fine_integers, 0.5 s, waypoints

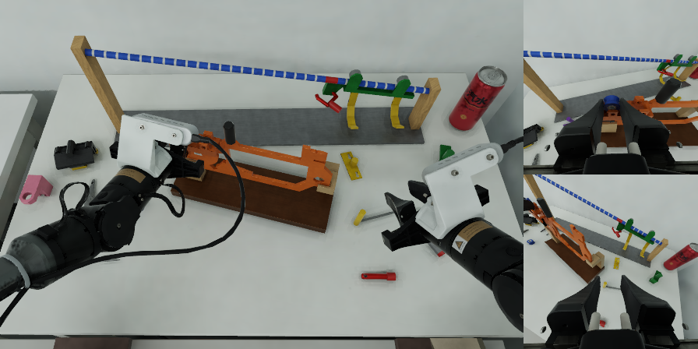R 249 -201 204, 76 26 -60, 41 -91 12, 31. L 369 146 188, 90 -24 -38, -26 -97 -1, 25. Camera -4 -7 705, 50 2 -87, 1 -100 -1
24943,-20100,20364,-26584,-6519,-13636,3093,36873,14565,18757,24741,-3318,16679,2450

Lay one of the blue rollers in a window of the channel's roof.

24945,-20112,20352,-26608,-6523,-13613,2981,36835,14447,18368,24638,-3343,16692,1824
